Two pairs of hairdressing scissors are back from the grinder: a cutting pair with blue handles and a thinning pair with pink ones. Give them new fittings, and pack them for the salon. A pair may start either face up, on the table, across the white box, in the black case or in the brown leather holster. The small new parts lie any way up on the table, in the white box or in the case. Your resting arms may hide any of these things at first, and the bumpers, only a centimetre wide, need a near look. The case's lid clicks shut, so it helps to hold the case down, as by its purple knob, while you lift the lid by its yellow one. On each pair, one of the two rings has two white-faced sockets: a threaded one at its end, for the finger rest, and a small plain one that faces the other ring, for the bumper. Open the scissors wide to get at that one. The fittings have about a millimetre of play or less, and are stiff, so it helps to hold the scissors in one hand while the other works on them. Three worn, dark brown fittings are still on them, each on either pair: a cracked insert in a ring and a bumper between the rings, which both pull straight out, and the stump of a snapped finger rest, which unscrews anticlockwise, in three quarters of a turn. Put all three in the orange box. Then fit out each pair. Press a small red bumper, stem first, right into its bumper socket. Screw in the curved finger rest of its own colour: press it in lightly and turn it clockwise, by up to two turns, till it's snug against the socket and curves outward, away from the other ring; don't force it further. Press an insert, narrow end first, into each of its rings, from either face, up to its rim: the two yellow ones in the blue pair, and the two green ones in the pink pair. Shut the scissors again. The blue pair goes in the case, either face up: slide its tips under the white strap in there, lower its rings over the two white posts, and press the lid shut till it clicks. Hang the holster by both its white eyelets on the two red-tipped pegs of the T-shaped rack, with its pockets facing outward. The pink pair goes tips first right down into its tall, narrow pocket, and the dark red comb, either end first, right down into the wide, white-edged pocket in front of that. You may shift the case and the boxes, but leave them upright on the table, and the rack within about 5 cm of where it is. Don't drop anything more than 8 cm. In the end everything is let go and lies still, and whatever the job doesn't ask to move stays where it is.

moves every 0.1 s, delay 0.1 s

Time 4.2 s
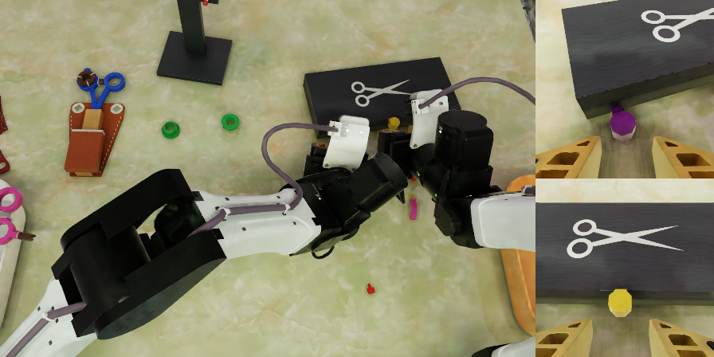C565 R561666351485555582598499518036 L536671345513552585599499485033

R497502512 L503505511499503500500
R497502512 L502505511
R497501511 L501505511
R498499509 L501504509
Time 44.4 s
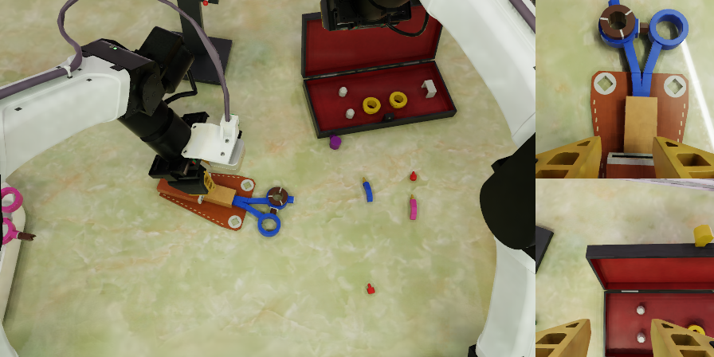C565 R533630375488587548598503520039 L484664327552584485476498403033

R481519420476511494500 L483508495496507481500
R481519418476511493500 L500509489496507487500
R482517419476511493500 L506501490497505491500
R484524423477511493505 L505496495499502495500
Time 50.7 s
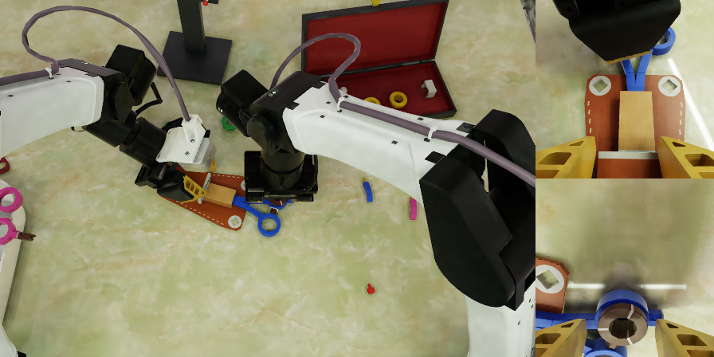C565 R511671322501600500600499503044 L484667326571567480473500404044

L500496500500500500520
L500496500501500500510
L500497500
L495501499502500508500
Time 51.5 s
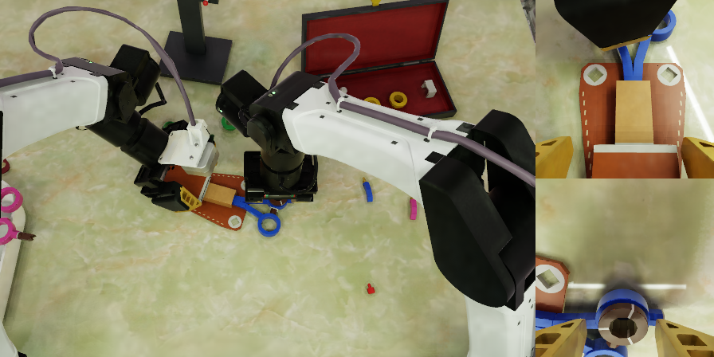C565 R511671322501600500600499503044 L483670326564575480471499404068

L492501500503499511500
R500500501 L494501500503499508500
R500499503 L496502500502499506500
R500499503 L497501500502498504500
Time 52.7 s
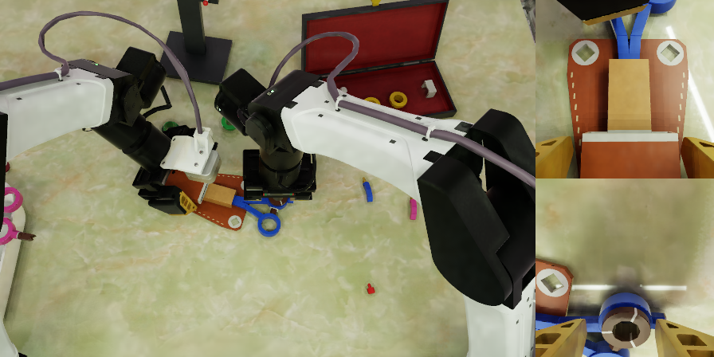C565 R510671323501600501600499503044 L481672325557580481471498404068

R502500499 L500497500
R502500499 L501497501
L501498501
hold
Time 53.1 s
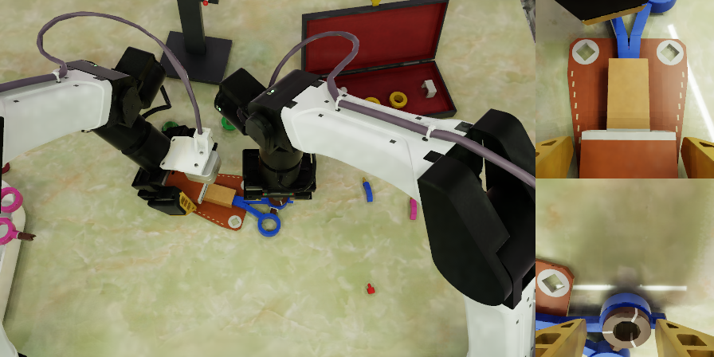C565 R510671323501600501600499503044 L481672326556581482472499404068

hold
hold
R501500499499500500460 L500500500500501500474
R501500499499500500460 L500500500500501500474
R500500500500500501471 L500500500500501500486
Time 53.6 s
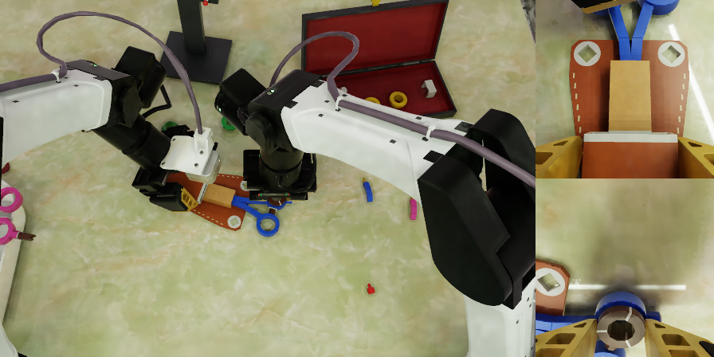C565 R511671322501600500600499503030 L481672326556581482472499404053

R500500499500500501471 L500500500500500500493
R500500499500500501471 L500500500500500500493
L500500500500500500493
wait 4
L495500501
L490500503
L486500504
L483500504
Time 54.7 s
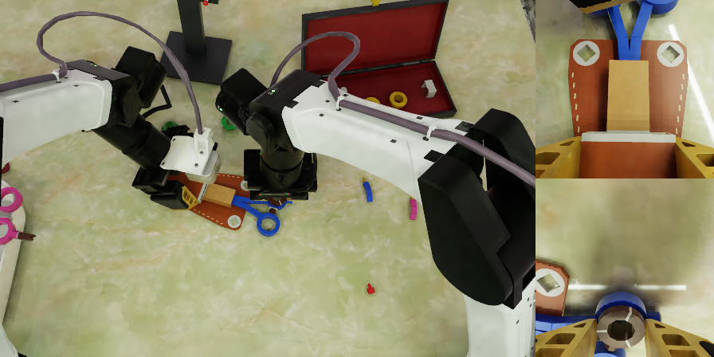C565 R511671323501600501600499503030 L481672326556581482472499404050

L473500507
L464500510
R504499498 L459500512
R504499499 L458501513
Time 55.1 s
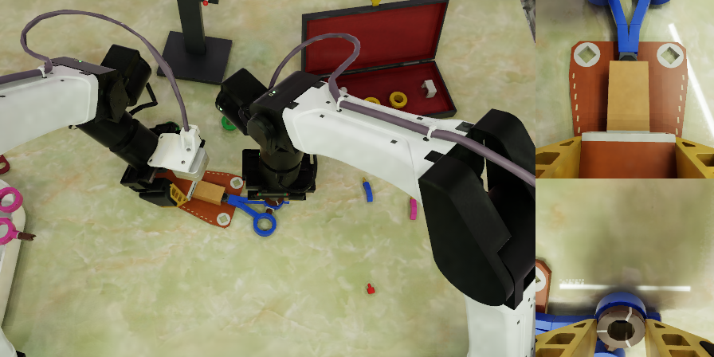C565 R509672323498600500600502503030 L475671327557580483472500404050

R504499499 L461501512
R503499499 L464503509498503500490
R503498499 L465505506497503500490
R502499499 L465505504496503500504
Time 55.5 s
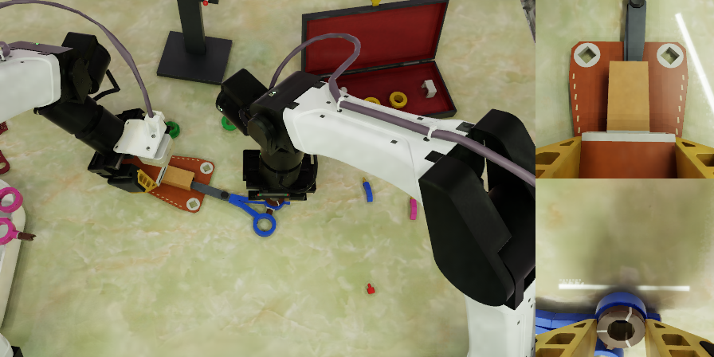C565 R510672322499600500600501503030 L463670333556582487473503404050

R501499500 L465505503495501499500
R499498502 L465505503494499499490
R498499503 L475505498494499499490
R497499503 L478505498494495499504
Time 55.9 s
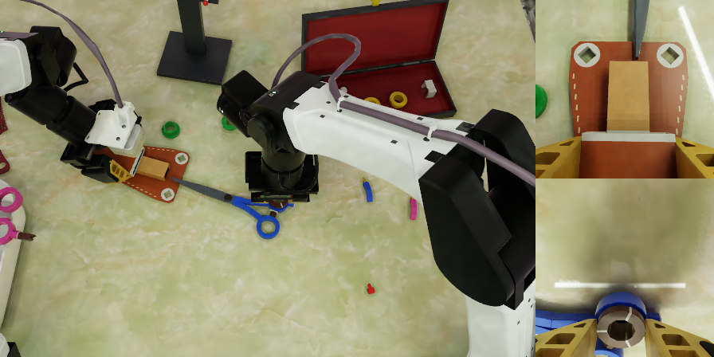C565 R511672322501600499600499503030 L452670336556582488474504403050

R497498503 L480505498494492499500
R497499503 L479505499494490499490
R497499503 L483505498494491499490
R497499503 L486505497494492498504
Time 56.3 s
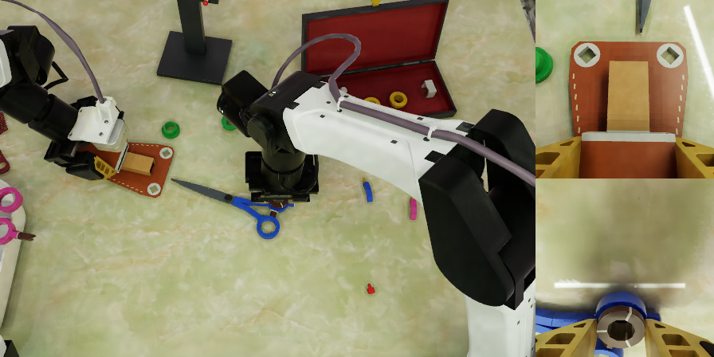C565 R511672322501600499600499503030 L446670338557582492481503402050

R497499503 L489505497495492498500
R497499503 L488505497495492498490
R497499502 L488505498496491498490
R497499503 L488504500497492498490
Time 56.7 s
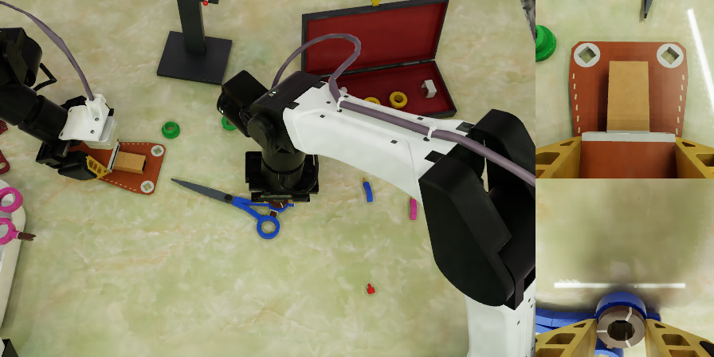C565 R511672322502600499600499503030 L443671338558581493486501401050

R497499502 L488503501498492499504
R497499503 L488502503499492499500
R497499503 L491502502499494499490
R497499503 L493502502499495500490
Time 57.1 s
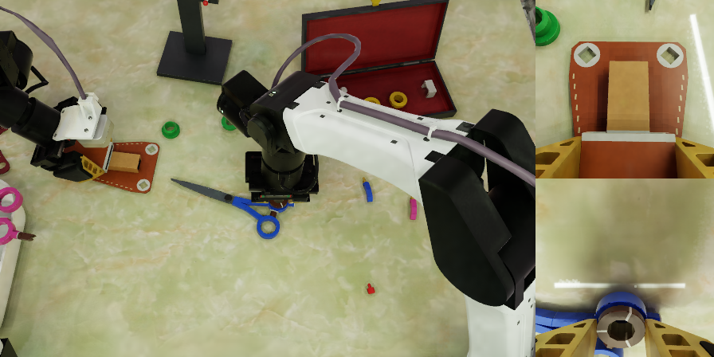C565 R511672322501600499600499503030 L441671338559581494491500400050

R498499502 L494502501499496500504
L494502501499497500500
L494502501499497500490
L494502501499497500490
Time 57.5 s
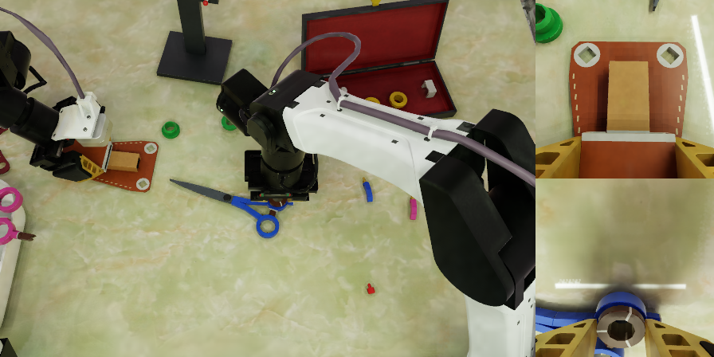C565 R511671322501600500600499503030 L441671338559581495492500400050

L495502500499497500490
L497502499499498500504
L499502498
L500501499499500500490
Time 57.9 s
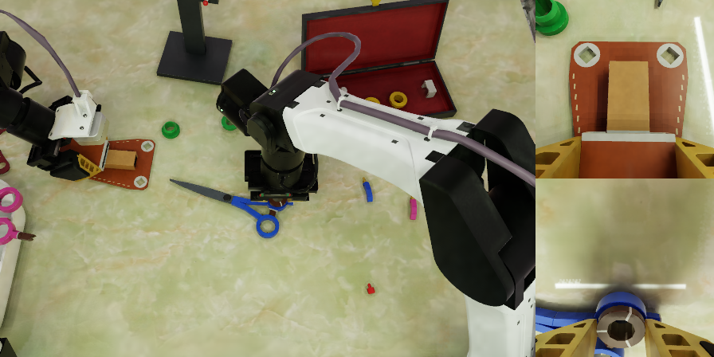C565 R511671322501600500600499503030 L440671338559580496495500400050

L499501499
hold
L499501499499500500504
hold
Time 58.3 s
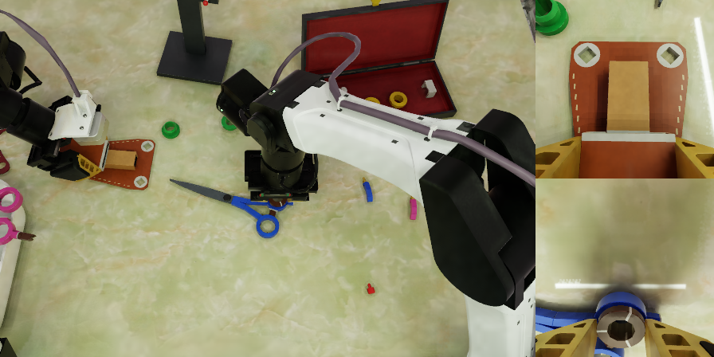C565 R511671322501600500600499503030 L440671338560580497495500400050

L500501499500500500490
hold
L500501499500500500504
hold
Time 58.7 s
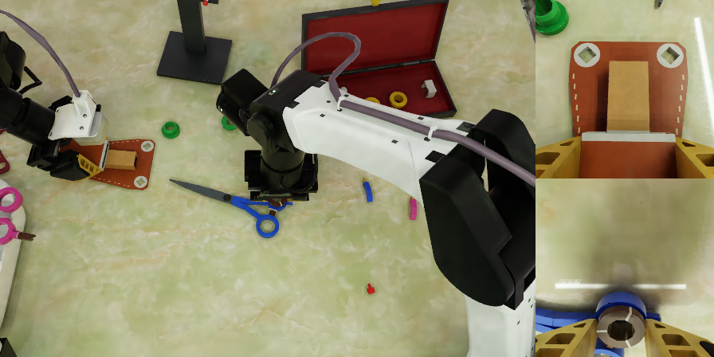C565 R511671322501600500600499503030 L440671338560580497495500400050

L500501499500500501517
L500501499500500501517
L500500499500500500512
L501498501
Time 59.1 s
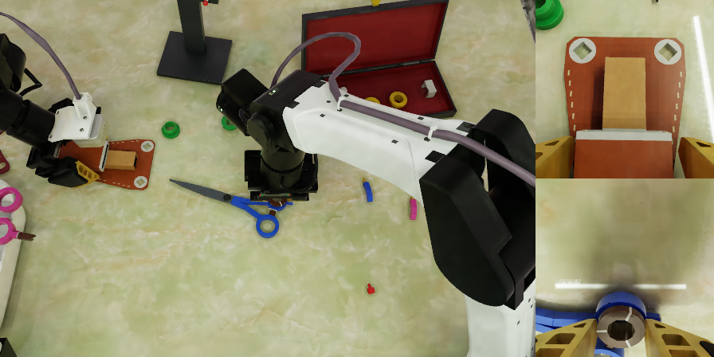C565 R511671322501600500600499503030 L439672338559581496495499400066

L502497502
L502498501
L500481502
L498465501
L497457501
L496454501
L510472494499503498500
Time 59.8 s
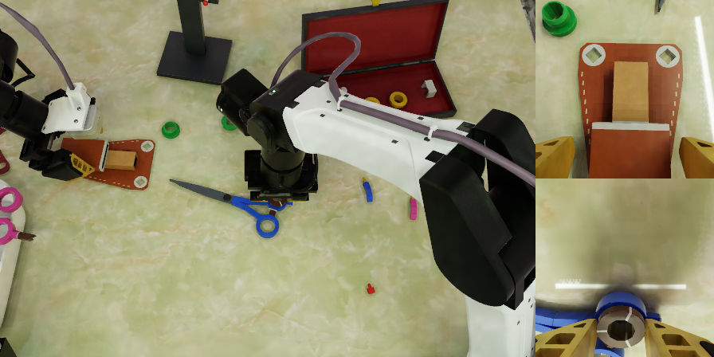C565 R511671322501600500600499503030 L438666339558581498496500400066

L525492487497507496500
L549503480496511494482
L570507474496515491482
L583506474497517489478
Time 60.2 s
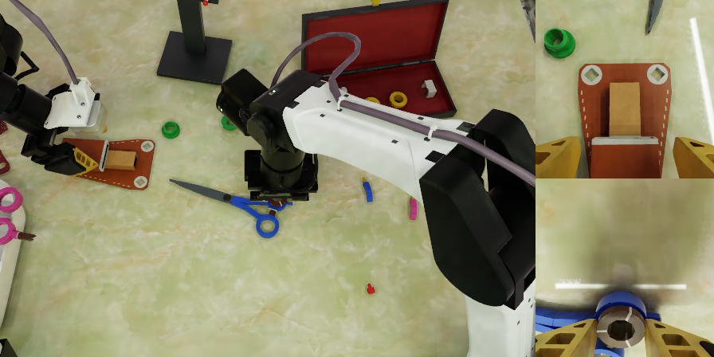C565 R511671322501600500600499503030 L444664336559580493490498401054

L584503480499516488488
L569500487500512489488
L555502490500508490494
L533503494498504493500
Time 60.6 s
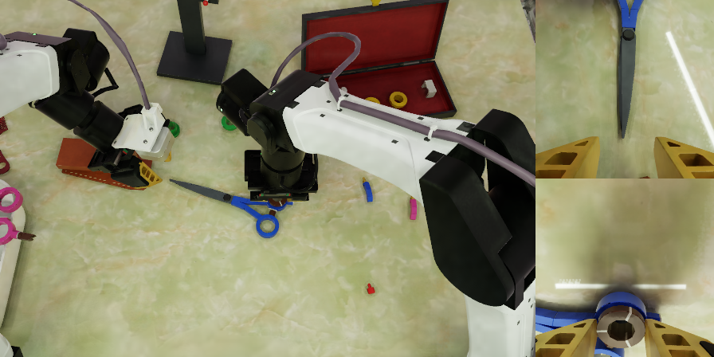C565 R511671322501600500600499503030 L469665329562576481471499404033

L518504497497501495500
L509504499497500496500
L507505499497500496500
L507505499497500497500
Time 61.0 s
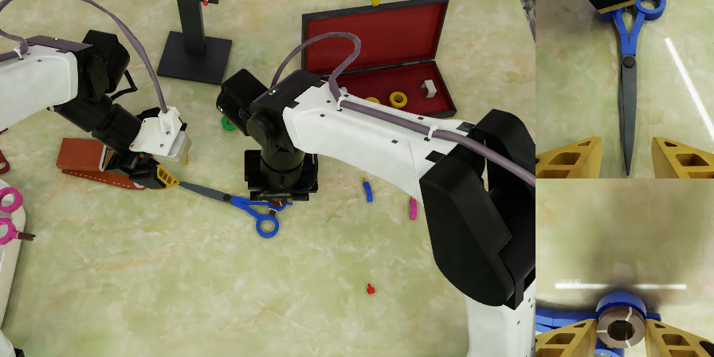C565 R511671322501600500600499503030 L473665328564574480469501405032

L507505498497500497500
L505505499497500498500
L503502499
L502501500
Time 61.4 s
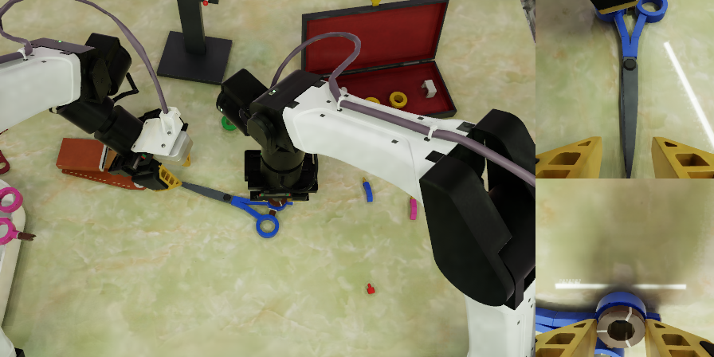C565 R511671322501600500600499503030 L474666328565572478469499405032

L502499500
hold
hold
hold
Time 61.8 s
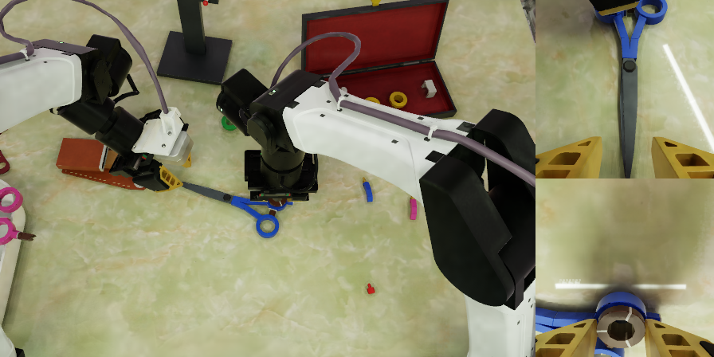C565 R511671322501600500600499503030 L474666328566572478470499405032

L508506498
L513511495
L516514493501501500500
L510513493
L508512496
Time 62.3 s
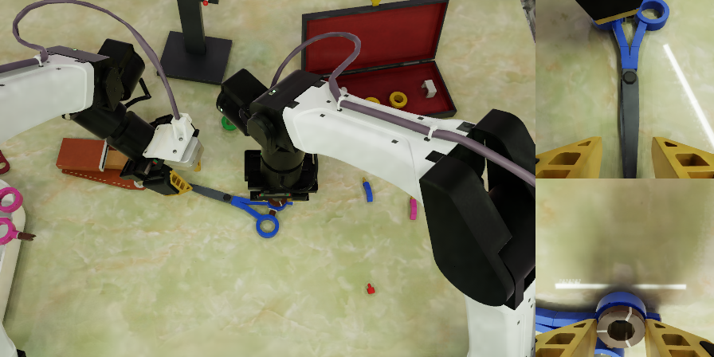C565 R511671322501600500600499503030 L479669326566572477468499405032

L507511498
L507511496
L507511494499500500500
L506510495
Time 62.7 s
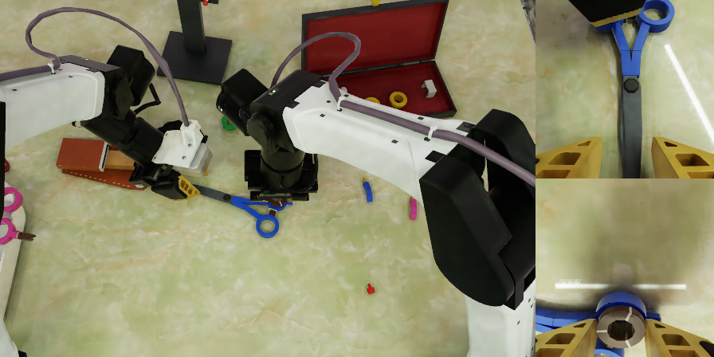C565 R511671322501600500600499503030 L481671326566572478468500405032

L505510496
L505510495
L504509495
L502507496
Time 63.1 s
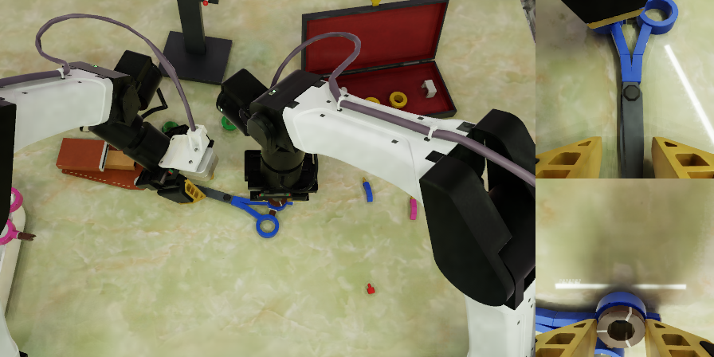C565 R511671322501600500600499503030 L483673326566572478468500405032

L501505497
L499504497
L499504497
L499504496
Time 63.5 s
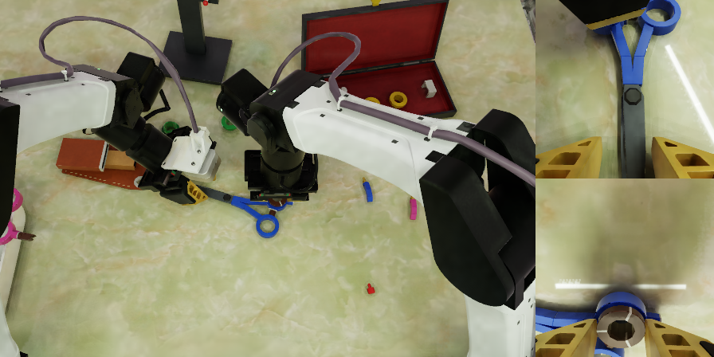C565 R511671322501600500600499503030 L484673326566572478468500405032

L499503497
L500502498
hold
hold
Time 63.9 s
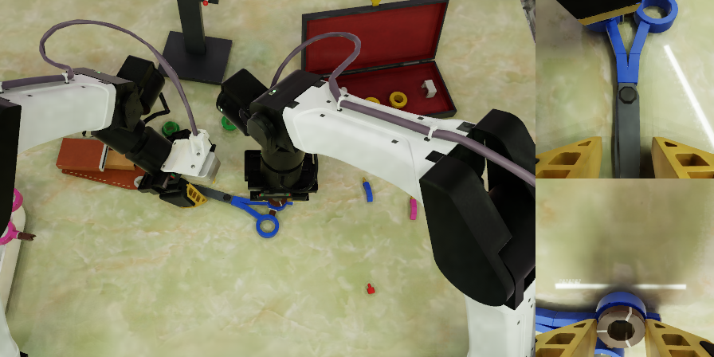C565 R511671322501600500600499503030 L483674325566572478468500405032

L499501499
L499502499
L499502500
hold
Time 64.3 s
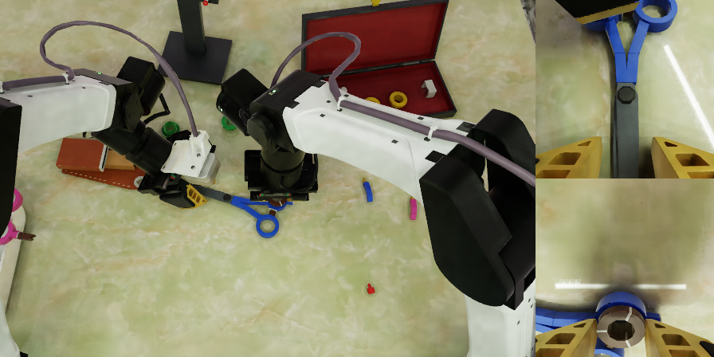C565 R511671322501600500600499503030 L483674325566572477468499405032

hold
hold
hold
L499500501500501500469
L499500501500501500469
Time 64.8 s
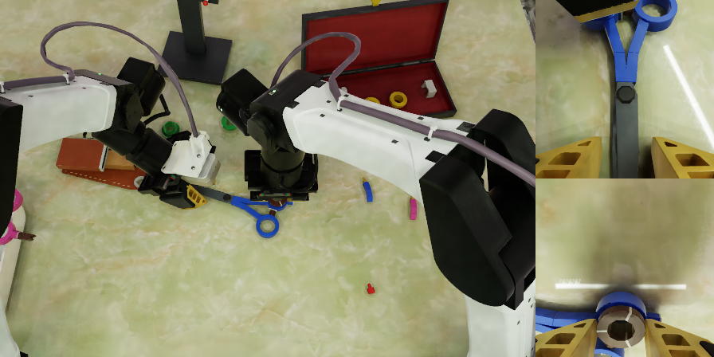C565 R511671322501600500600499503030 L484675325566572477468499405016

L499500501500500500486
L499500501500501500486
L499500501500501500486
hold
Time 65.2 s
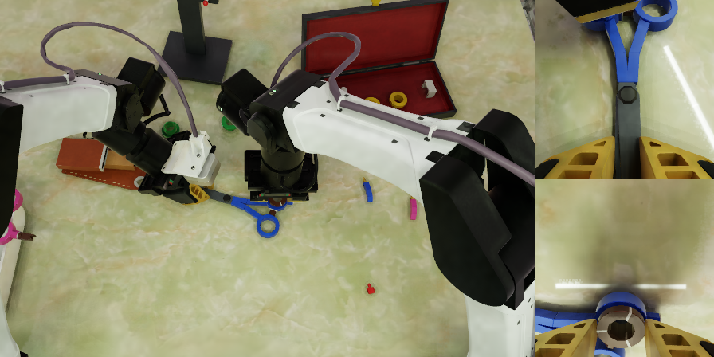C565 R511671322501600500600499503030 L484675325566571477468499405016

hold
hold
hold
hold
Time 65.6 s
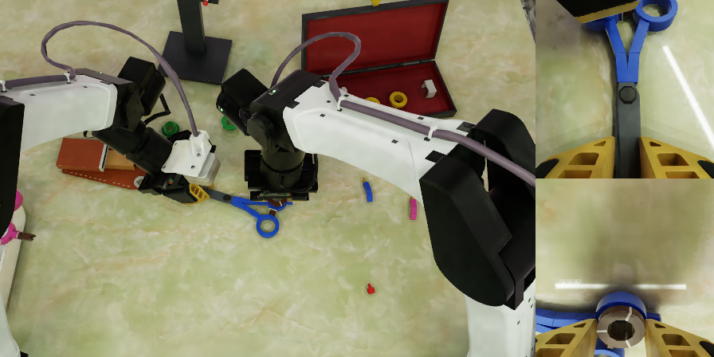C565 R511671322501600500600499503030 L484675325566571477468499405016

R500497500
R500494500
R499492500
R499489500
R499486500
R499484501
R499484501
R498485501
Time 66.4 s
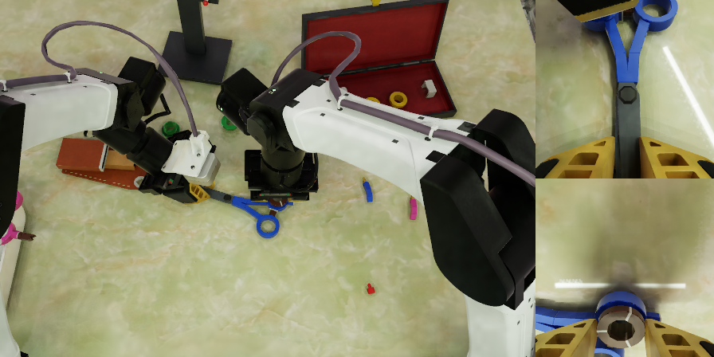C565 R511671322501600499600499503030 L484675325566571477467500406016

R499488501
R499489501
R499489501
R499489501
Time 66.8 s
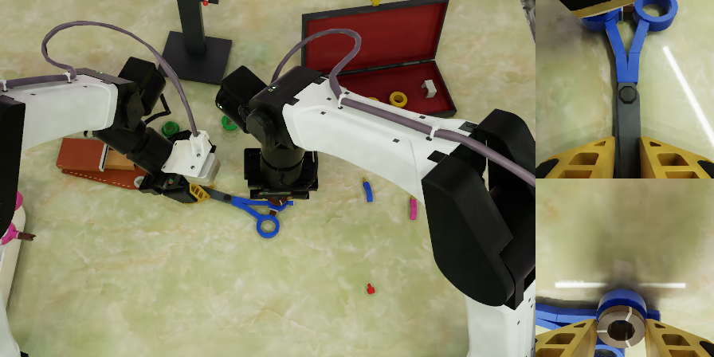C565 R511670322501600499600499503030 L484675325566571477467500406016

R499490501
R500493500
R503498497
R504503495497500497490
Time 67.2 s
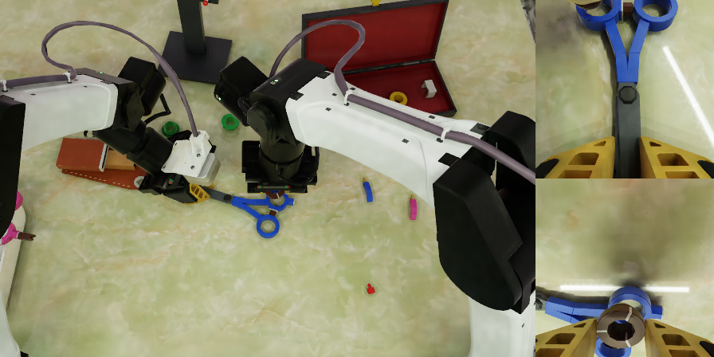C565 R509666324499600502600501503030 L484675325566571477467500406016

R504504496497500497490
R503504497
R502505498
R502505498
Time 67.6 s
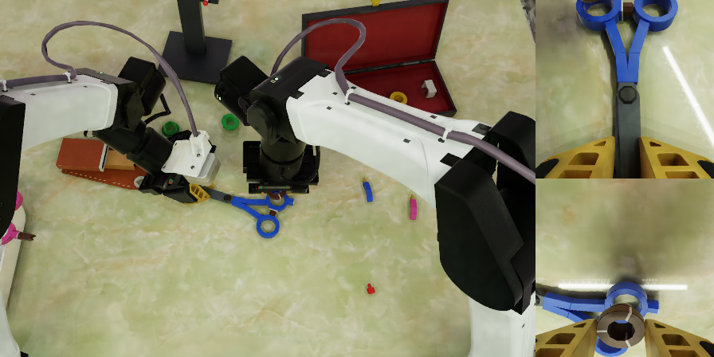C565 R510666323500600501600500503030 L484675325566571477467500406016

R501505499
R501505499
R500505500
R500505500
R500505500 L499500499500499501518
R500504500 L499500499500499501518
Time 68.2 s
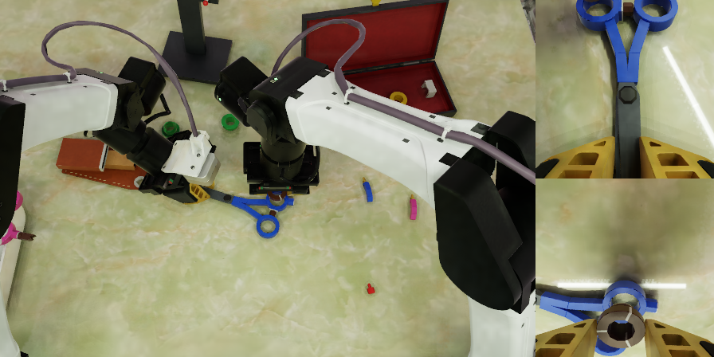C565 R510666323501600500600499503030 L484675325566571476467500406016

R500502500 L499500500500499501515
L500501502
L500501503
L500501503
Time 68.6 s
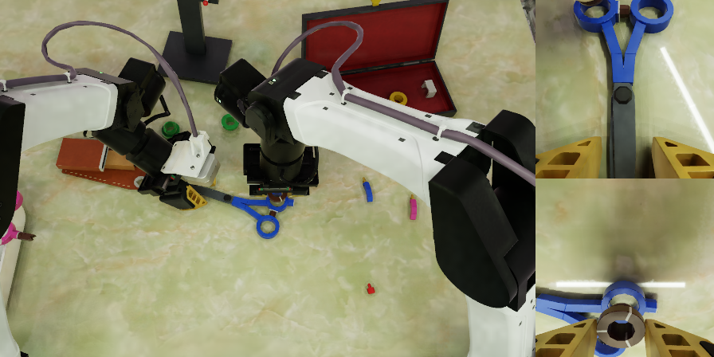C565 R511667322501600499600499503030 L484675324566571475467498405032

R500478501 L495475504
R500456501 L492449505
R508456498502503500490 L500455502504501505500
R518467492502506498490 L511466502506501507500
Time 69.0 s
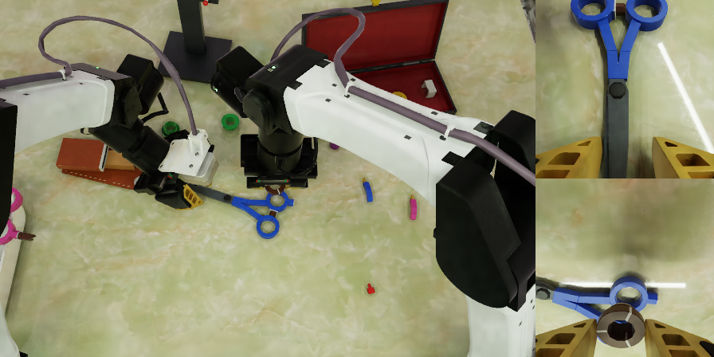C565 R508659325499600502600501503030 L482668325562575477468497405032

R538461484502513494490 L523482494508501516489
R550445484505519493490 L533490487508501524489
R565443483509527491490 L539492489511500528486
R577449480511532489490 L539491495515498529492
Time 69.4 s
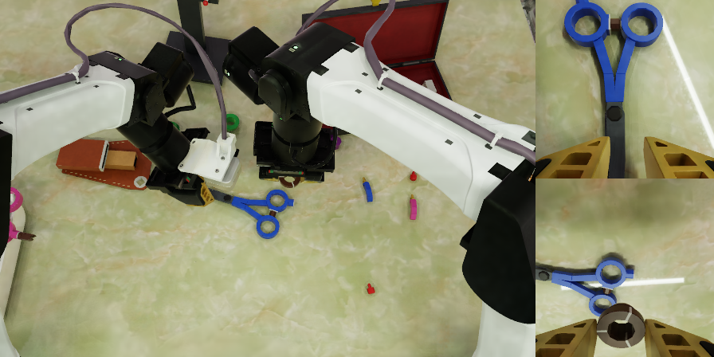C565 R516650322503600503600497493030 L488668321546586479465496406020

R587468475510536486490 L535489498516496531490
R591482475510539485490 L532490497515495533494
R593488476512541484490 L524495498511494530500
R592488477514541484490 L513503496507494527500
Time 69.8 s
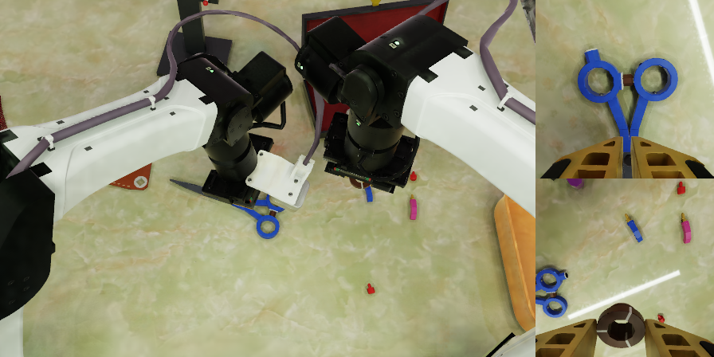C565 R544639315517598508588488455030 L505663319515599498464503407006

R591485478515541484490 L498506496502494519500
R591486477515541484490 L493504498500496512500
R592487476514540484490 L494502500499498506500
R591488474514540483490 L499500500
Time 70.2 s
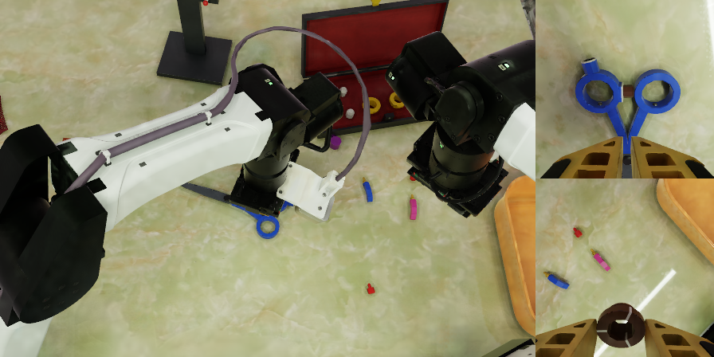C565 R567636310531595510564487425030 L505664318499600501467501405006

R587492474513537483490 L503501501
R583497474512535483490 L504501501
R570519478510529485490 L504502500
R557537487511524486490 L503502499
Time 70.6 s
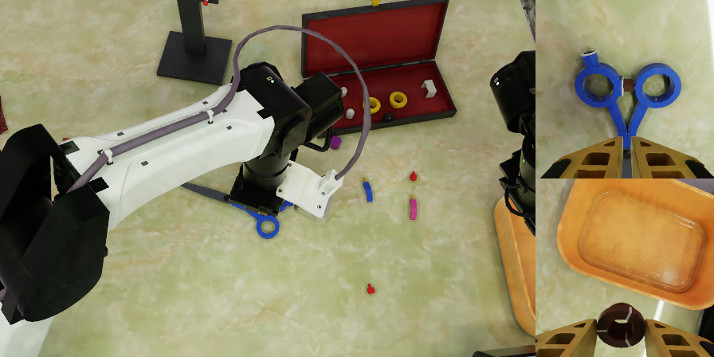C565 R594635302546589502527488404030 L504664318498600501468500405006

R544552495512518488490 L502501498
R538556503514515489490 L502500499
R532544510515511489490 L502500499
R527534513514508490490 L502500499
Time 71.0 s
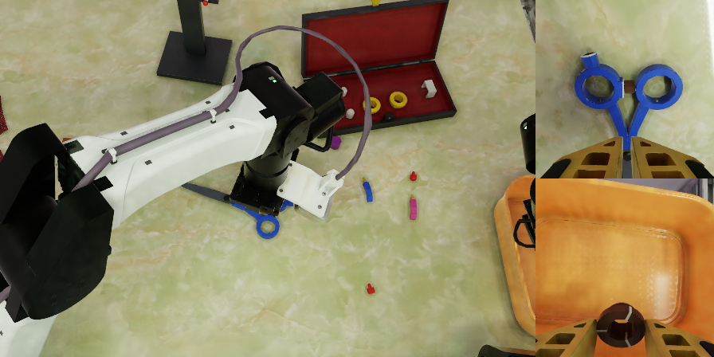C565 R607653295551586492506487401030 L504664318497600501468500405006

R519517516512504491490 L502500498
R514507513510503492490 L502500499
R510500510508501493490
R509499505506501494490
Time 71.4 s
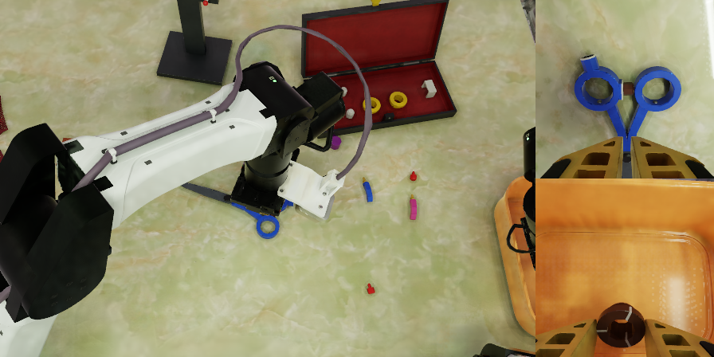C565 R610659298554584496501494400030 L505664318498600500468499405006

R508500501504501494490
R507500500503501495490
R506499500502501496490
R505497501503501497490
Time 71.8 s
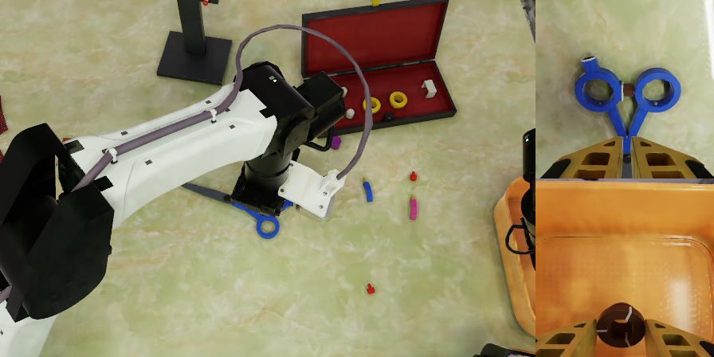C565 R611660298556583497500496400030 L505664318498600500468499405006

R503497501502500498490
R501498500
hold
hold
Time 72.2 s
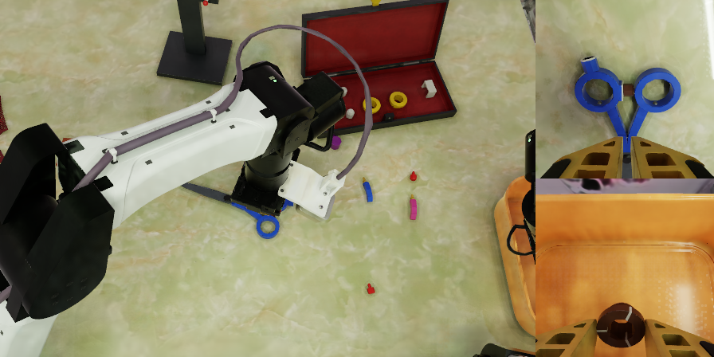C565 R613659298558582498499498400030 L505664318498600500468499405006

hold
L499511500
L499520500
L499521500
R502506499 L499524500
R505511499 L501521501
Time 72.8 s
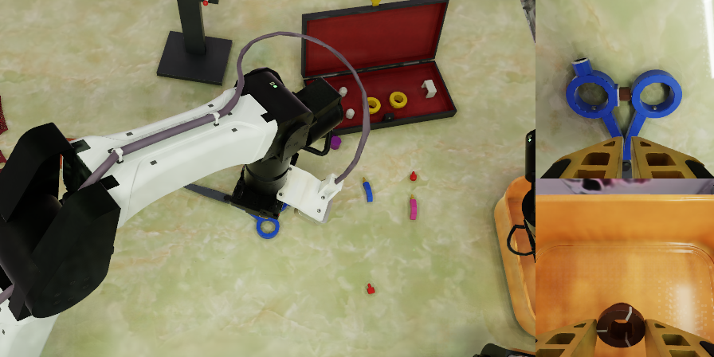C565 R613659298558582498500498400030 L504667317497600499467498405006

R507514500 L502519502
R505511502 L501515502
R504510505 L501513502
R503511504 L501511501
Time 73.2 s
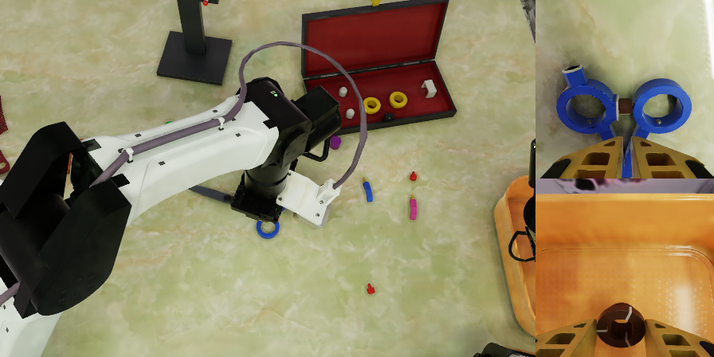C565 R615662297558581498499498400030 L504671317497600499467498405006

R503512503 L500511501
R503513502 L499511500
R504513503 L499512500
R503512503 L499511500
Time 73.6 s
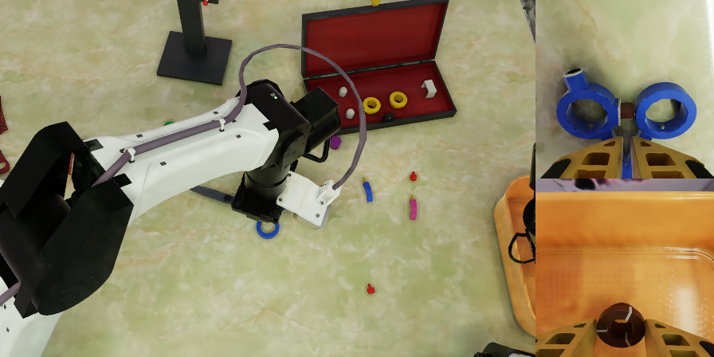C565 R616664297558581498499498400030 L505672318498600499467499405006

R501509503 L499510500
R500507503 L499509500
R499506503 L499508500
R499506502 L499508500
